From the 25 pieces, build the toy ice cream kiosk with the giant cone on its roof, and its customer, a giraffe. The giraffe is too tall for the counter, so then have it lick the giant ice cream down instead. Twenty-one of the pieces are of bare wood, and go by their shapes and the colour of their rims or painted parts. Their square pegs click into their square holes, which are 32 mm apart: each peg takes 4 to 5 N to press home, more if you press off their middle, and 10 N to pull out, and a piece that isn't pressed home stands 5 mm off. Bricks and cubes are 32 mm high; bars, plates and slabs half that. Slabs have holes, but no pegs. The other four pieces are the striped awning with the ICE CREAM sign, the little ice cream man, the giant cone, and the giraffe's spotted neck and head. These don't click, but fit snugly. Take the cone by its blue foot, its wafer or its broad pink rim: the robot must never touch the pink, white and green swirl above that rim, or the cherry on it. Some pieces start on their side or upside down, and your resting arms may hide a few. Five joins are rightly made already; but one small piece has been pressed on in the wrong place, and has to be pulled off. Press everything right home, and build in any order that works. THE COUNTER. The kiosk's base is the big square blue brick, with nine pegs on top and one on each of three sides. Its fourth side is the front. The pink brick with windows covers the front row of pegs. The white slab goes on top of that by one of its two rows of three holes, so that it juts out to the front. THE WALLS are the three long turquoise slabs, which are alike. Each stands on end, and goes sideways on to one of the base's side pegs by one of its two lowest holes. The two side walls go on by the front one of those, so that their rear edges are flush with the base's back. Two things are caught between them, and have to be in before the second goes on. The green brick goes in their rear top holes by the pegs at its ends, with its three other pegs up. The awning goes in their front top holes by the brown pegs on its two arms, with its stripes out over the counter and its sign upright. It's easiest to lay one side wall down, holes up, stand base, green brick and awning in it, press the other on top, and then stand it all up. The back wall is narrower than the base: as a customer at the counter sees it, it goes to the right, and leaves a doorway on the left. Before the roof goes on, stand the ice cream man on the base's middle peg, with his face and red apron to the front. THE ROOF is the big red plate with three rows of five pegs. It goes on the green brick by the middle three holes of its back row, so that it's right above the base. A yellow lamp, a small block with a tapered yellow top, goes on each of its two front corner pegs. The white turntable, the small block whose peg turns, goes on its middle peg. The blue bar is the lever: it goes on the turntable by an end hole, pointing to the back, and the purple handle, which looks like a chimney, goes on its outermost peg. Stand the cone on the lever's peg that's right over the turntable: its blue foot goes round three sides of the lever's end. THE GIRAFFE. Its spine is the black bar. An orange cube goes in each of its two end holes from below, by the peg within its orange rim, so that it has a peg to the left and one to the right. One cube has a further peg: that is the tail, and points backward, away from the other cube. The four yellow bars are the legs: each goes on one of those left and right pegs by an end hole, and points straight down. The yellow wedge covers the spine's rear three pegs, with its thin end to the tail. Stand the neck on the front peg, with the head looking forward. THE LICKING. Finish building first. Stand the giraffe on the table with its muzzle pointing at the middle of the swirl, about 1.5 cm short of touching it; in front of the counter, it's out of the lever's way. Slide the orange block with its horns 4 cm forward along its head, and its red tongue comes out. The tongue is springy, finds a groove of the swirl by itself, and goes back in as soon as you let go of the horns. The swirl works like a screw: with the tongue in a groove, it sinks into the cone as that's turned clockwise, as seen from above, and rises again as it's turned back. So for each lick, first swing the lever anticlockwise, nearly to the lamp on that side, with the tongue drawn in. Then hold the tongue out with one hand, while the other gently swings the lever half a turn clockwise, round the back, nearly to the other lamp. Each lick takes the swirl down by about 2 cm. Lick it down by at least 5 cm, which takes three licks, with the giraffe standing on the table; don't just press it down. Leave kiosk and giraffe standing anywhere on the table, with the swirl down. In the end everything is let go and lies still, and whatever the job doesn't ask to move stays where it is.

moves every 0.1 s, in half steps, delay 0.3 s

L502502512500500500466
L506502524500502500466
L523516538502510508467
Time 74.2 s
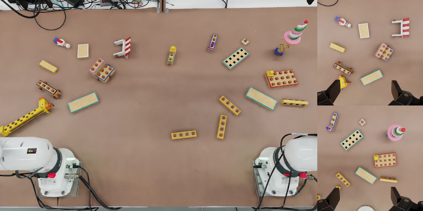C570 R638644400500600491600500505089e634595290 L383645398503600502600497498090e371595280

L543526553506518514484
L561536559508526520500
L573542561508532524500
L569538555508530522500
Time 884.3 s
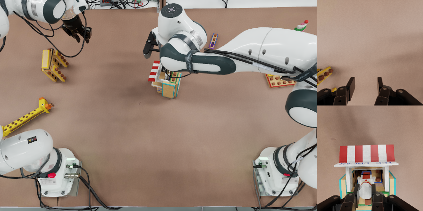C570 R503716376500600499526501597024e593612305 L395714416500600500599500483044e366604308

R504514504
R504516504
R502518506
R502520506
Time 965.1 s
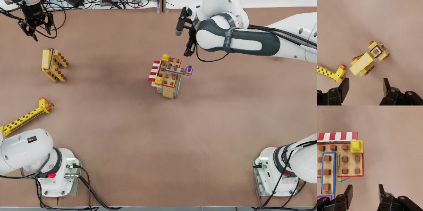C570 R529703396480598505526500597049e613602302 L354694405480596481559527576064e365601301

R591486543498500492500 L438504477498466510500
R593488540498500492500 L436506469498466510500
R593490538498500490500 L437510463498466512500
R593494536498502490500 L437512459500468512500
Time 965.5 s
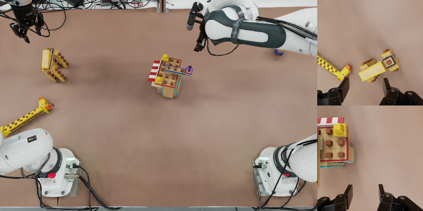C570 R541704403483599504526500596049e615602304 L344693402478595477544531585064e363601301

R595496534498502490500 L437518449500468514500
R598500532500500490500 L437522441500468514500
R602504532500500488500 L437524437500468514500
R604510528500500488500 L439528433500468514500
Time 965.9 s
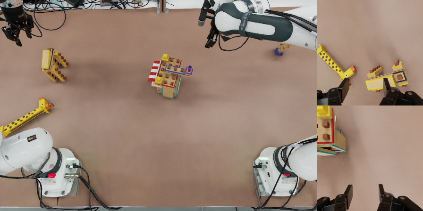C570 R555705408486599503527501596049e617602305 L334694397477594473526533591064e362601301

R604512524498500488500 L437532431502468514500
R604514522498500488500 L439536431502468514500
R604516522498500486500 L441540429504470514500
R604518522498500486500 L443544427504472514500
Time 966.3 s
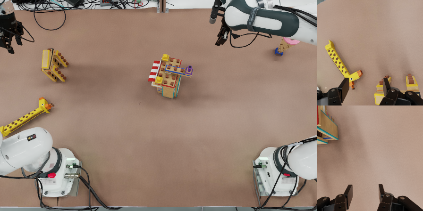C570 R568708413489599502528501596049e619602306 L324697388476591467508535593064e361600298

R602518520498500486500 L447546425504472514500
R574510515500500490500 L465534445504480510500
R564508513500500490500 L471536444504482510500
R556506515500500490500 L471540440504482512500
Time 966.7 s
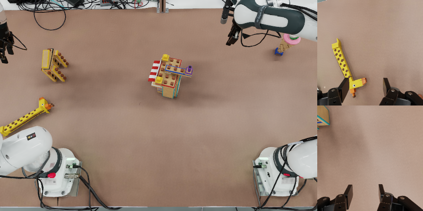C570 R583711415493600501528501596049e621602307 L315702378476590463490535593064e361599295

R560508517500498490500 L467546429504478514500
R548504517500498492500 L475538444502484510500
R544502517502500492500 L479540440502484510500
R538500517502500492500 L481544438504484510500
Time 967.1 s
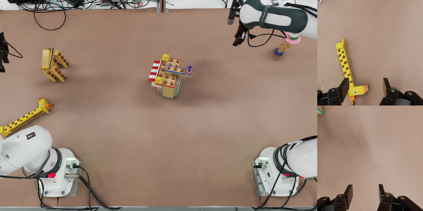C570 R590714416495600500528502596049e622602308 L310708369475589461478534591064e361598292

R538500517502500492500 L481552428504482512500
R532498517502498492500 L487542444504486508500
R528496514502498492500 L491544440504486508500
R524496514502498492500 L493548438504486508500
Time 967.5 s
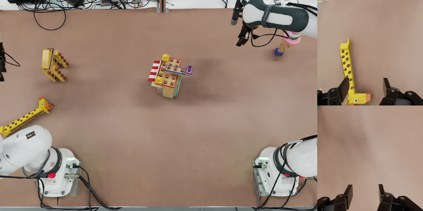C570 R595715417496600499529502596049e623602309 L307714360475587458468533589064e361597290

R524494512502500494500 L493556428504484510500
R522494512502500494500 L497544444504488508500
R520492512502500494500 L501548442504488508500
R518492512502500494500 L503550440504488510500
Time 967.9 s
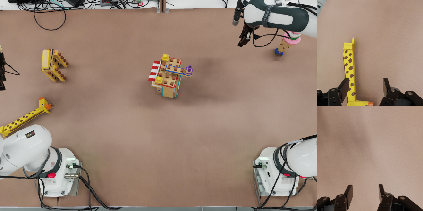C570 R596716417497600499528502596049e623603310 L305721352475587456460532586064e362597288

R516492512502498494500 L505558432504486510500
R516492512502498494500 L507546446504490508500
R516492512502500494500 L509548444504490506500
R516492512502500494500 L511550442504490508500
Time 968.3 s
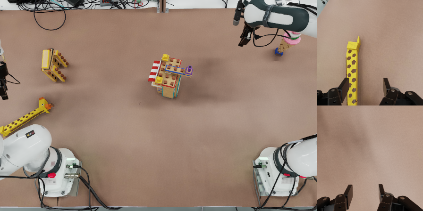C570 R597716418497600499529502596049e623603310 L305728343475586455452530583064e362597287

R516492512502500494500 L513554440504490508500
R516492512502500494500 L511544450504492506500
R516492512502500494500 L513540456504496504500
R516492512502500494500 L511536462
